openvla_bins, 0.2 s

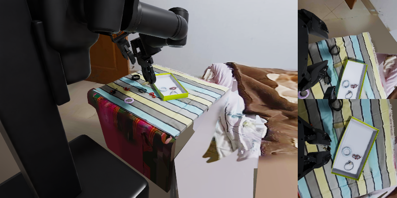R 10 -104 1185, 23 79 57, 58 35 -73, 20. L -117 -236 1308, 30 70 65, 50 47 -73, 78. Camera 622, 0 -84 -54

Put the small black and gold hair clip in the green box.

133 128 127 130 129 133 0 128 128 128 128 128 128 239
